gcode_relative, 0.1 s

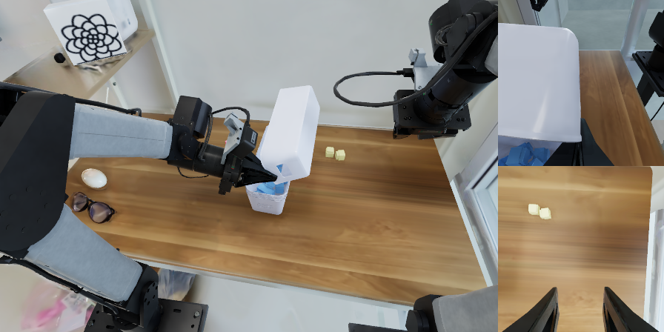R 323 -223 196, 41 0 -91, 1 -100 0, 40. L 245 27 142, 1 -95 -30, -100 0 -1, 1. Camera -111 -11 550, 67 15 -73, 14 -99 -7

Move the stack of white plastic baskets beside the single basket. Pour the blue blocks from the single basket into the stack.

T1 G91 G1 X0.0 Y0.0 Z0.0 A0.0 B0.0 C0.0 S40.0
T2 G91 G1 X-0.1 Y0.8 Z0.0 A-0.5 B0.3 C0.0 S0.0
